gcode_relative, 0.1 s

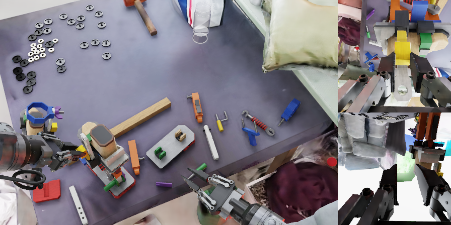R 405 -137 211, 89 42 -16, -44 89 -10, 25. L 536 87 286, 18 -57 -80, 95 30 0, 20. Camera 107 52 1030, 50 -23 -84, -42 -91 0

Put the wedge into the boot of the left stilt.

T1 G91 G1 X0.0 Y0.0 Z0.0 A0.0 B0.0 C0.0 S24.9
T2 G91 G1 X-0.2 Y-0.4 Z-0.3 A0.0 B0.0 C0.0 S6.0
